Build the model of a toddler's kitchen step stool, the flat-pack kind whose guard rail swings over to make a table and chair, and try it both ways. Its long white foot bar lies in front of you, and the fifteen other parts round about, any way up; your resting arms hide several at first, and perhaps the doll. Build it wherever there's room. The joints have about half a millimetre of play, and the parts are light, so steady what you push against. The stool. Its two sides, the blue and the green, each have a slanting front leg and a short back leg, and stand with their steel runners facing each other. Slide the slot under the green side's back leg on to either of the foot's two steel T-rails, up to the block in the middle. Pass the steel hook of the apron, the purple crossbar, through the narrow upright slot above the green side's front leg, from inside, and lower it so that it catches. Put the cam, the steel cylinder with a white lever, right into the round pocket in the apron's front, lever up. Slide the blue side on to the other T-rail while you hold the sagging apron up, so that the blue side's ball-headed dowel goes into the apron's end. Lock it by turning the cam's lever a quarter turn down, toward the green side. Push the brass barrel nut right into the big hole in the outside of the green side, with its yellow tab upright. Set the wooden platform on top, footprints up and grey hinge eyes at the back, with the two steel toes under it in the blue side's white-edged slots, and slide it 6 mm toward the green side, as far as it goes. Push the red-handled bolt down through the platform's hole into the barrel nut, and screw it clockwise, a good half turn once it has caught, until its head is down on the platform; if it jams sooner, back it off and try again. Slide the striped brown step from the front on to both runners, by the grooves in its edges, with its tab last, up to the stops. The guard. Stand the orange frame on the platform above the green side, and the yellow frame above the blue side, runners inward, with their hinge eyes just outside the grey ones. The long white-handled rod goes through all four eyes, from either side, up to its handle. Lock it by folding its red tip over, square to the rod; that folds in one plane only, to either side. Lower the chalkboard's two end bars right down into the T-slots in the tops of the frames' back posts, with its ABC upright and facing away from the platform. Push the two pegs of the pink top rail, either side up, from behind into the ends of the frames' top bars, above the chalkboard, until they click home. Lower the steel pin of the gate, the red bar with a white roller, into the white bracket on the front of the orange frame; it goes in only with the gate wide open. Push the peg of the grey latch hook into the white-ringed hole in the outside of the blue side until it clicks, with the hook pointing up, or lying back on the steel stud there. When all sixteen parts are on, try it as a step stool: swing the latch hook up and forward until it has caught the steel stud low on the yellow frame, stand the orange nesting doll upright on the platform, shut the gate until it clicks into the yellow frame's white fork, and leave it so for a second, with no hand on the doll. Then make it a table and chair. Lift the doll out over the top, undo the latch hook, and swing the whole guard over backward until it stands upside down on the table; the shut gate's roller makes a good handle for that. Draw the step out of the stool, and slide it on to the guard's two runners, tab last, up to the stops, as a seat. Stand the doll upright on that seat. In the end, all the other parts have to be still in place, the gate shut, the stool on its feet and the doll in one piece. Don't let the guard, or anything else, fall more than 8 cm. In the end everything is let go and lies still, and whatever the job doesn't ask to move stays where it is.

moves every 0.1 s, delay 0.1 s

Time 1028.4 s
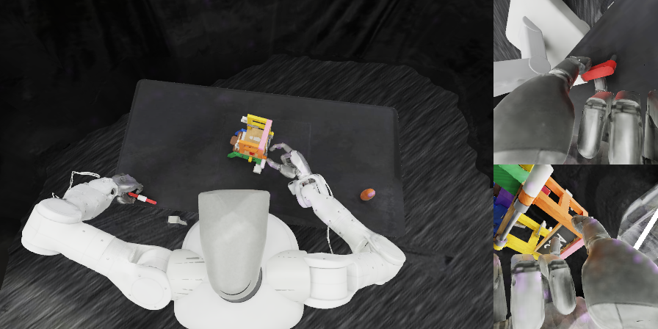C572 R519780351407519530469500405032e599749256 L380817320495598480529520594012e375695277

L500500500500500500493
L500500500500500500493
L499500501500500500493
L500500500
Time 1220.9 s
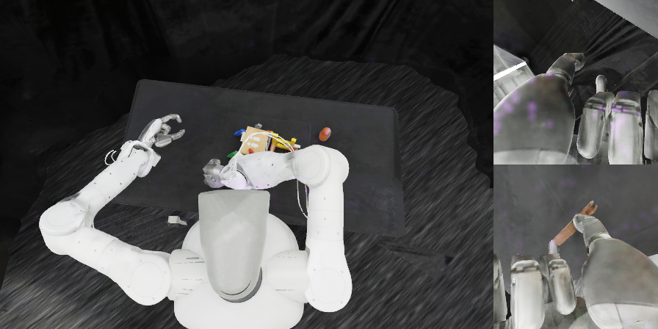C572 R468798339497586551600500506038e546695314 L434767377583545532464499593032e374712277

L496489507501497496500
L496488508501497495500
L496489508502498495500
L497490506502498495500
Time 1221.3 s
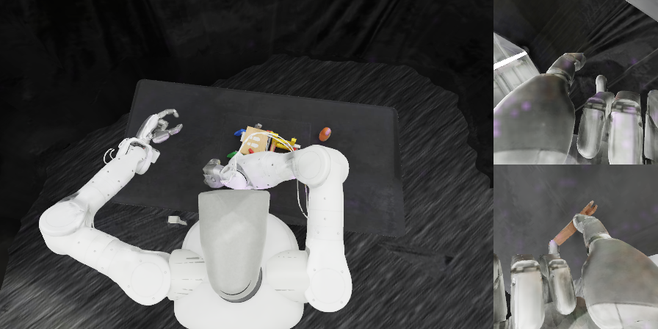C572 R468798339497586551600500506038e546695314 L432762381585539536461501592032e374712277

L497490506501498495500
L496489507501498495500
L496489507501498495500
L496489507501498495500
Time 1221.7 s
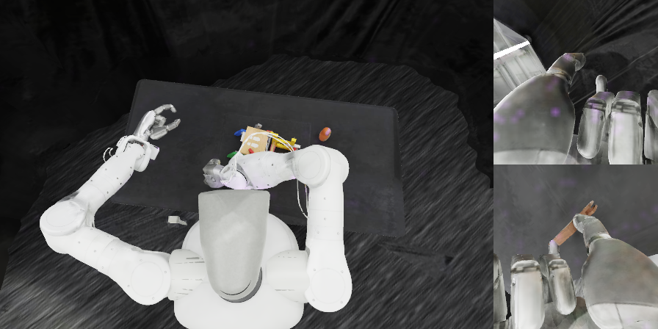C572 R468798339497586551600500506038e546695314 L430757384586532539458502591032e374712277

L496489507501498495500e500506499
L496489507501498495500e500506498
L496493506501498496500
L496490507501498496500
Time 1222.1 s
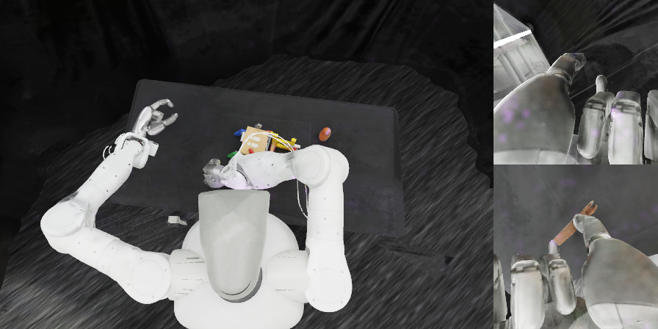C572 R468798339497586551600500506038e546695314 L429753387587525542456504590032e374714277

L496489507501498496500
L496489507501497495500
L497489507501497495500
L496489507501498495500
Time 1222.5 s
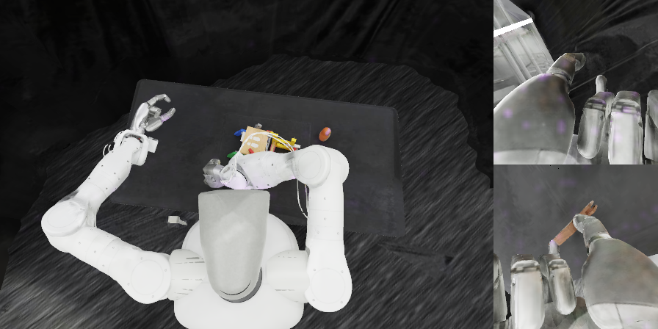C572 R468798339497586551600500506038e546695314 L427748390587518545453506588032e374714278

L496488508502498495500
L497490507501498496500
L497490506501498496500
L496489507501498495500e500507500
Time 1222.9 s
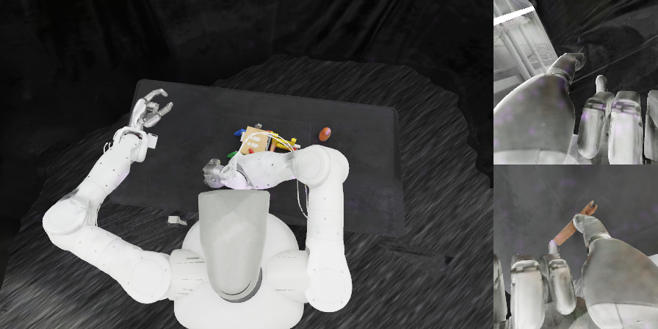C572 R468798339497586551600500506038e546695314 L426743393587512548451508587032e375714279

L496489507501498495500e501508500
L495492507501498495500
L496489507501498495500
L497489507501498495500
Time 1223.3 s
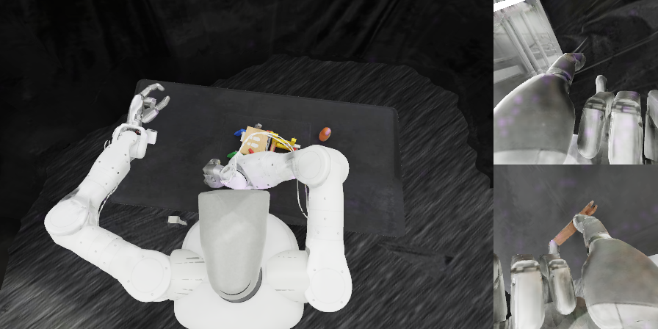C572 R468798339497586551600500506038e546695314 L424739396586504551449511585032e375716279

L496490507501498496500
L497490506501498496500
L497489507501497495500
L496489508501497495500
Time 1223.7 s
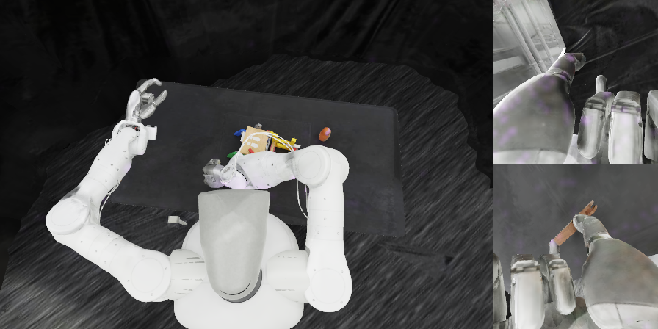C572 R468798339497586551600500506038e546695314 L422734399584498554447513584032e376716281

L496489507501498495500
L496488507502498495500
L496488507502498495500e502507502
L498494505501499497500e501508500
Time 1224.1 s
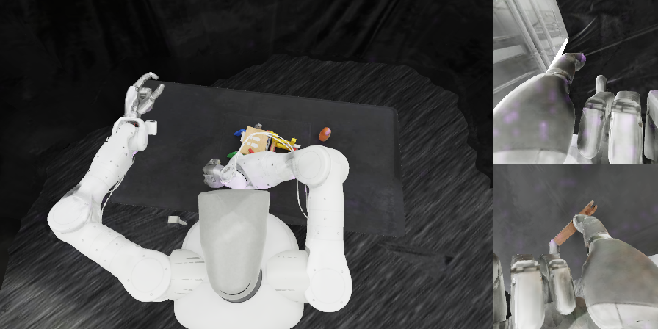C572 R468798339497586551600500506038e546695314 L421729402582490557445516582032e377717282

L498496504500499497500
L497491506500498496500
L497492505500498497500
L499497502
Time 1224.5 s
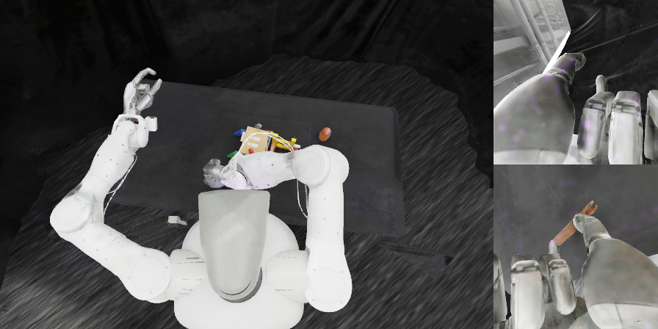C572 R468798339497586551600500506038e546695314 L420726404580486558444518581032e377718283

hold
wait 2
R496499498498501502490
R492497496496501504490
R490495495495502505490
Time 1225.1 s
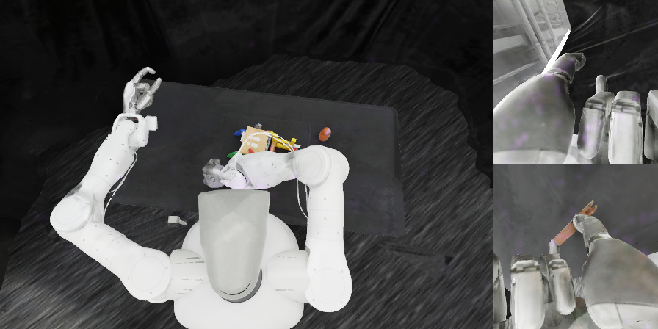C572 R467797338496587550600502505038e546696314 L420726404580485559444518581032e377718283

R489494495495502505490
R489494494494502505490
R489494494494502505490
R493497497497501504490e507509501
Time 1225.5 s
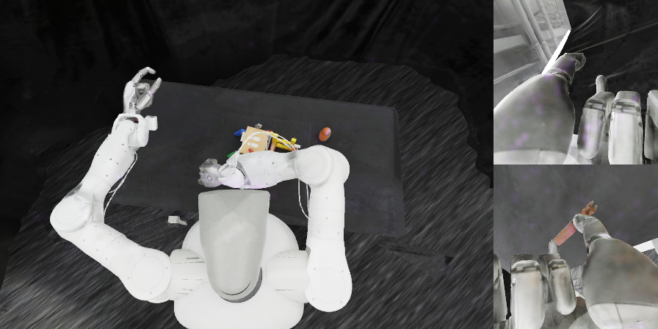C572 R462795336490590543599510501038e548697314 L420726404580485559444518581032e377718283

R494496498497502504490e509510501
R492493497495503505490
R489492496494502506490
R489492496494502506490
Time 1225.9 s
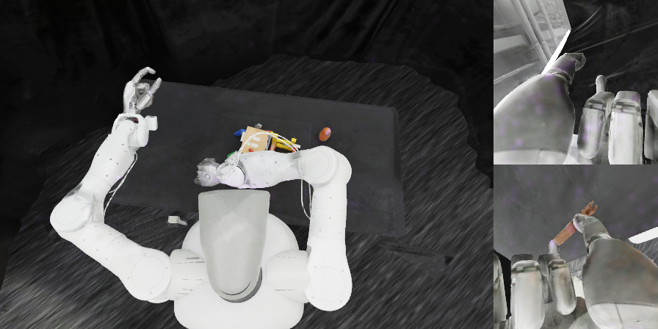C572 R459792335485591538598517498038e550700314 L420726404580485559444518581032e377718283

R493495498496502504490
R494494499496502504490
R492491499495502506490e508510500
R491489499494503507490e509511500
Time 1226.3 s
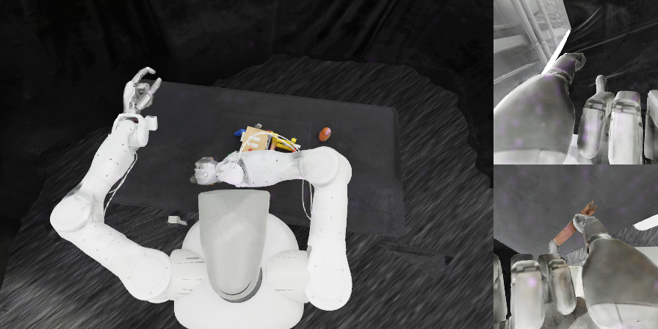C572 R455789334479592532597524493037e551702314 L420726404580485559444518581032e377718283

R491490499494503506490
R494494499497502503490
R496493501497502504490
R494490502495503506490
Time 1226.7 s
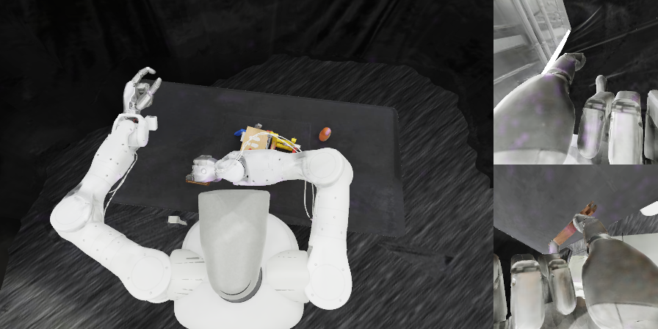C572 R452785334473592527594531488037e554705314 L420726404580485559444518581032e377718283

R493488502494503507490
R493488502494503507490
R496494501497502504490
R498493502497501504490
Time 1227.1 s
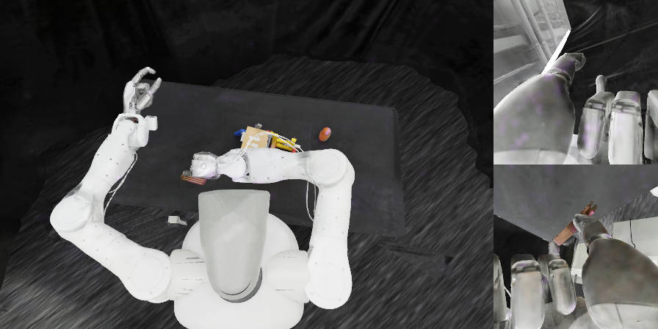C572 R450781335466591522590538481037e556706314 L420726404580485559444518581032e377718283

R497489504496502506490
R496488505495503506490
R496488505495503506490
R498492503497502504490
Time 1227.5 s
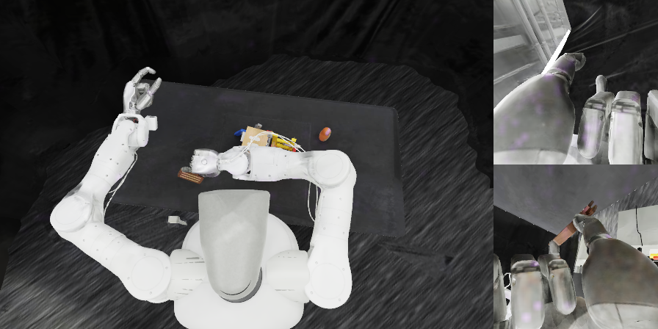C572 R448776337459589518586544476037e558707314 L420726404580485559444518581032e377718283

R499492504497502504490
R499490506496503506490
R500489507496504506490
R500488507495503506490
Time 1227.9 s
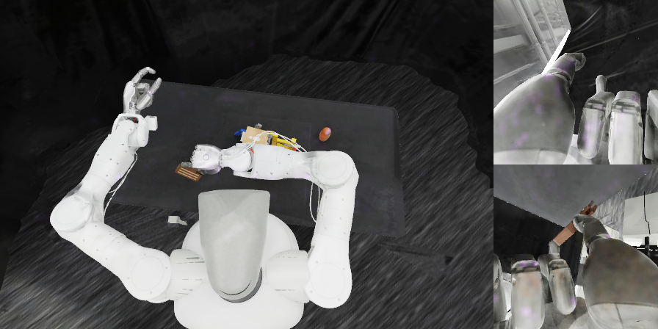C572 R448772339453587515582549470037e560709313 L420726404580485559444518581032e377718283

R499490506496502505490
R501492507497503505490
R502490507497503505490
R502489509496503505490
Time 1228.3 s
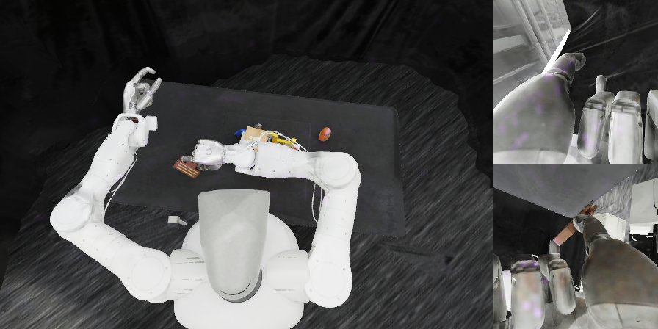C572 R448768341447584512576554464037e562710312 L420726404580485559444518581032e377718283

R502489509496503506490
R503490508497503506490
R504491509497503505490
R504491509497503505490
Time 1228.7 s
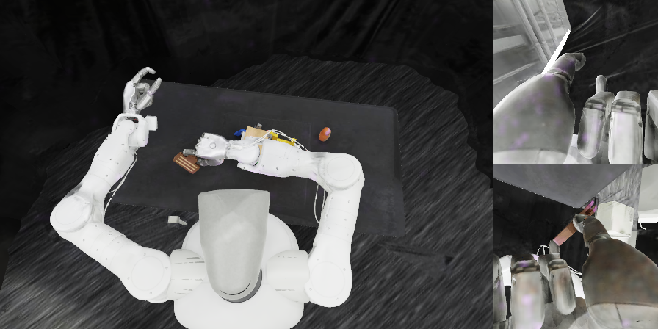C572 R449763345441580511570558458037e565711312 L420726404580485559444518581032e377718283

R505491509497503505490
R505491509497503505490
R505491510497503505490
R505492508498503505490
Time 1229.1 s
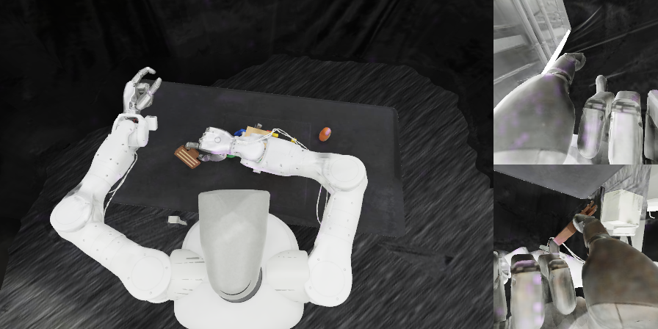C572 R451759349435575510564561453037e567712311 L420726404580485559444518581032e377718283

R506493508498503504490
R506493509497503504490
R507492510498503505490
R507493509498503505490
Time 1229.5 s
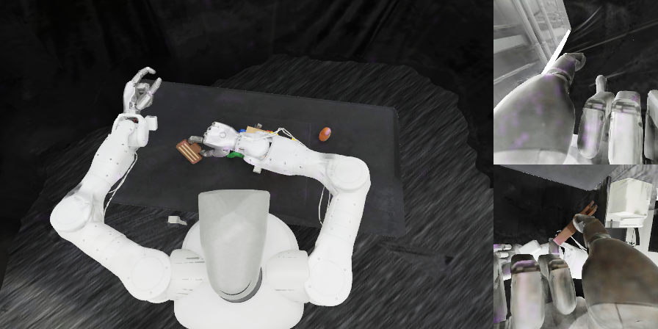C572 R454756353431571511557564448037e570713310 L420726404580485559444518581032e377718283

R507493509498503504490
R507493510498503504490
R506494508498502504490
R507495507498502503490
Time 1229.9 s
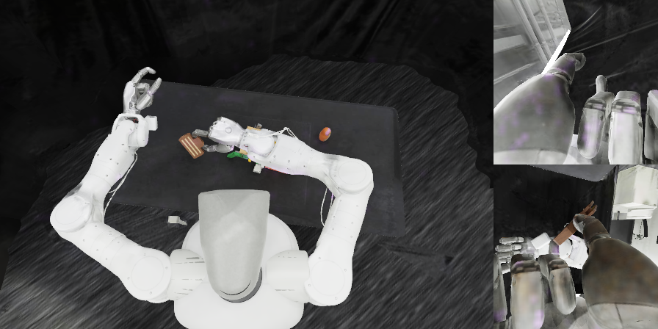C572 R457753357426567512550566444037e572714309 L420726404580485559444518581032e377718283

R508494508499503504490
R509494509499503504490
R509495509498503504490
R509494509498503504490
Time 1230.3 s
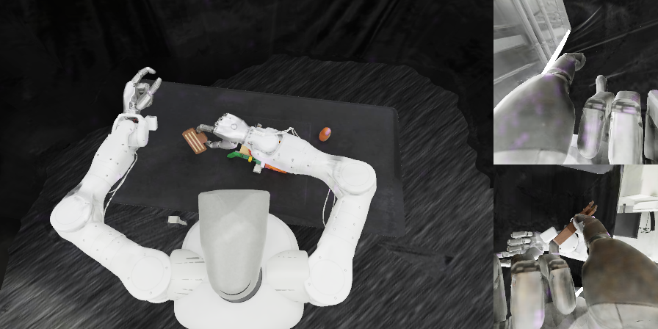C572 R460751360424563513545567441037e574715308 L420726404580485559444518581032e377718283

R509494509498503504490
R509494509499503504490
R507496506499502503490
R508497506499502502490
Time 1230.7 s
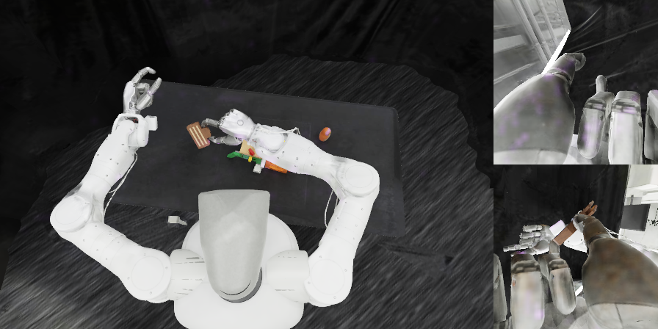C572 R464748363421559515539568438037e576716306 L420726404580485559444518581032e377718283

R509496508499502503490
R510495509499503504490
R511496508499503503490
R511496508499503503490
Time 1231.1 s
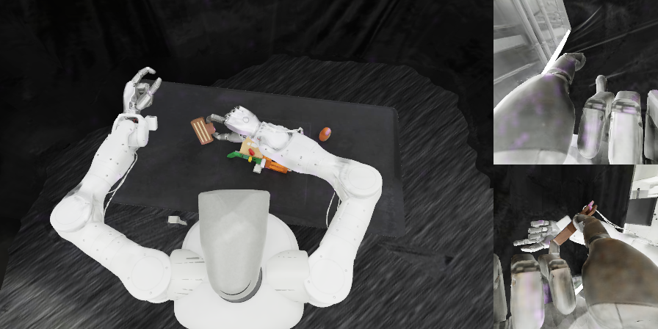C572 R468746366419556517534569436037e578717305 L420726404580485559444518581032e377718283

R510495508499503504490
R510495508499503503490
R509496508499502503490
R510496507499502503490
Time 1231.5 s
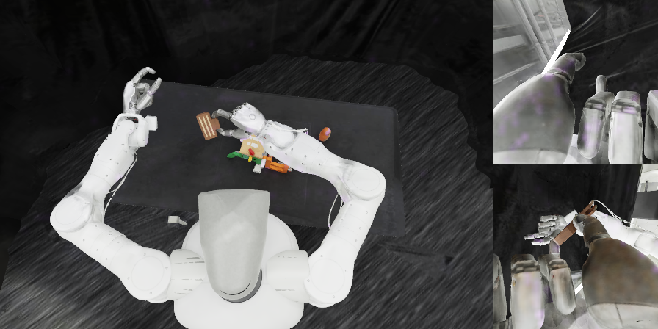C572 R473744370417552520527569433037e581718304 L420726404580485559444518581032e377718283

R511497507499503503490
R512497507499503503490
R512497507499503503490
R512496508500503503490
